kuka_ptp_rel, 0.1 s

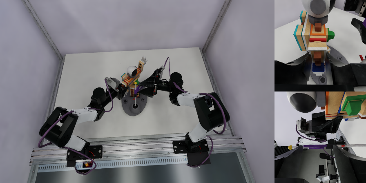R joints 18 91 37 53 -56 91, 290 -38 216, 26 96 -1, -4 1 -100, 78. L joints -31 86 28 57 15 1, 341 58 158, 70 -71 -3, -71 -70 0, 31. Camera -179 4 974, 50 -2 -86, -6 -100 -1

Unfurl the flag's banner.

R: PTP_REL {A1 -0.02, A2 -0.06, A3 -0.13, A4 0.08, A5 -0.01, A6 0.02}
L: GRIP(27.2)
